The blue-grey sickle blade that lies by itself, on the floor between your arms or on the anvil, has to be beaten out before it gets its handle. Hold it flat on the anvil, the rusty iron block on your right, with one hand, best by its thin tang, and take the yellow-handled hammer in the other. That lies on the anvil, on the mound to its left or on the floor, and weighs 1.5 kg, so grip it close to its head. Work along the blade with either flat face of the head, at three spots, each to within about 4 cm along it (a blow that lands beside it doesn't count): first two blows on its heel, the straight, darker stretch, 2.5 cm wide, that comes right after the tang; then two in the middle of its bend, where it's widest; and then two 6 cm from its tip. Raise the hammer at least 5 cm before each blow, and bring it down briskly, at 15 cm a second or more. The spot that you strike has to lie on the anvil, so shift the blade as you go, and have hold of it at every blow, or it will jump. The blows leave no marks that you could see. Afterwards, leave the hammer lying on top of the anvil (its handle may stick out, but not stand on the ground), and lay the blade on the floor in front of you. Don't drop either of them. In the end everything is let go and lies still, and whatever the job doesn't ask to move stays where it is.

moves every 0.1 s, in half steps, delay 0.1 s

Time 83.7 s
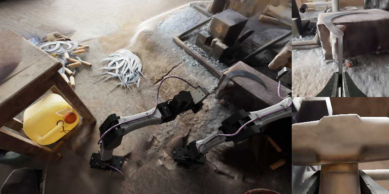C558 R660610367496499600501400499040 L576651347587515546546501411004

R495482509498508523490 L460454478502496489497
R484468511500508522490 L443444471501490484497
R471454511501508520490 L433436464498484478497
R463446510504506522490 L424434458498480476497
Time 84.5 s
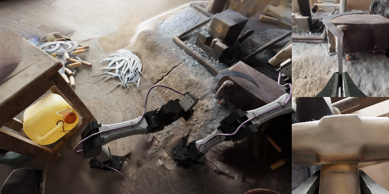C558 R662610370511504599534406500040 L559646336583513555556494417004

R441424498508502513490 L408486481485464470497
R443426497508500511490 L410496484483464472497
R445432497508500511490 L415510490482464475497
R449434496508500509490 L419520489480464477497
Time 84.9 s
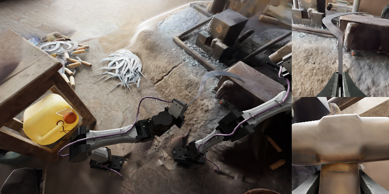C558 R659607371517507598548413498040 L546648330575512565566484427004

R451436496510500509490 L421534491481464481497
R451438496510500509490 L426546492481464485497
R449436496511498506490 L428556494480464489497
R447432497511498504490 L430564493481464493497
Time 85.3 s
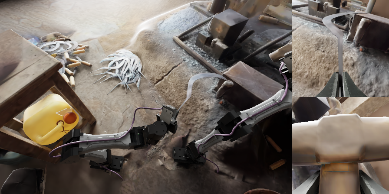C558 R658608370522512597561421496040 L538654327567514573574475437004

R447426499513494494490 L443548497485470494497
R447422499515492491490 L443554499488470498497
R445422499515490491490 L441560498490470500497
R443422501515492495490 L436574492488468504497
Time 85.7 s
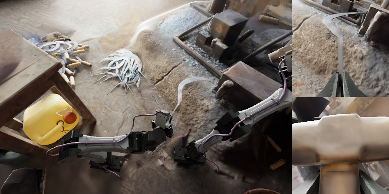C558 R658610370528519594573432492040 L530664325557521580581469450004

R446418503516488489490 L445560497493472505497
R446420505516488489490 L443560497495470507497
R446420505516488489490 L439566498497468509497
R446422505517490493490 L432582493498466514497
